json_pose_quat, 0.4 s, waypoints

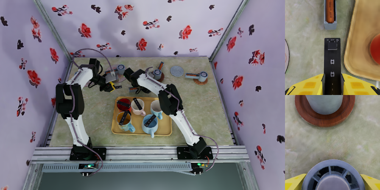R 447 -39 47, 44 -39 -81, -69 -73 -3, 59. L 398 184 103, 9 -58 -81, -98 -18 2, 19. Camera -168 2 960, 51 -1 -86, -1 -100 1
{"right": {"position": [0.447, -0.039, 0.047], "rotation": [0.102, 0.883, -0.356, 0.289], "gripper": 0.059}, "left": {"position": [0.398, 0.184, 0.103], "rotation": [0.204, 0.734, -0.605, 0.231], "gripper": 0.019}}

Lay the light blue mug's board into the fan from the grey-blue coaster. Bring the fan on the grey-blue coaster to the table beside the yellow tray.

{"right": {"position": [0.448, -0.046, 0.041], "rotation": [0.125, 0.877, -0.352, 0.300], "gripper": 0.018}, "left": {"position": [0.399, 0.184, 0.107], "rotation": [0.199, 0.734, -0.605, 0.235], "gripper": 0.000}}
